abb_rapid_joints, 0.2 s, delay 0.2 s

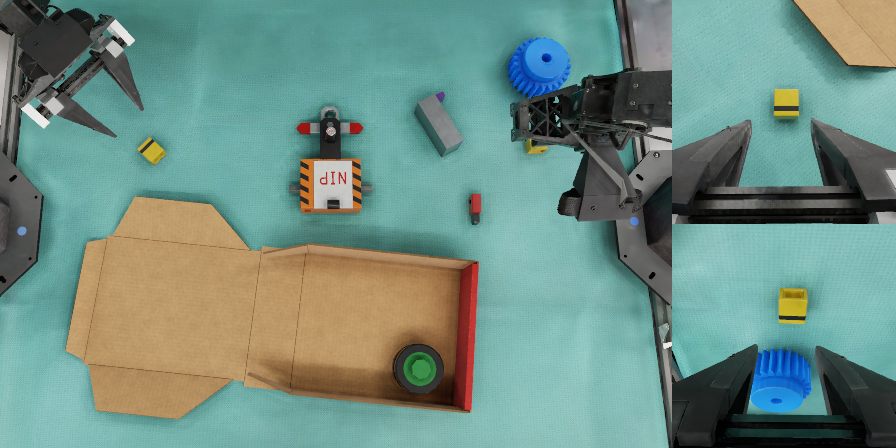R joints -22 -16 58 -19 45 -101, 127 -289 68, 25 -2 -97, -3 100 -3, 41. L joints 68 4 51 -48 63 143, 141 266 66, -46 -53 -71, -75 66 -1, 43. Camera -160 13 786, 22 -2 -98, -1 -100 2
T_ROB_R: MoveAbsJ [-21.8,-16.3,58.3,-18.6,45.1,-101.0], vmax, fine, tool0;
T_ROB_R: g_MoveTo 41.1;
T_ROB_L: MoveAbsJ [68.3,3.5,51.2,-47.9,63.2,143.2], vmax, fine, tool0;
T_ROB_L: g_MoveTo 43.5;

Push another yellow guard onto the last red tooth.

T_ROB_R: MoveAbsJ [-39.5,-11.1,48.7,5.9,56.1,-133.6], vmax, fine, tool0;
T_ROB_R: g_MoveTo 42.4;
T_ROB_L: g_MoveTo 44.1;
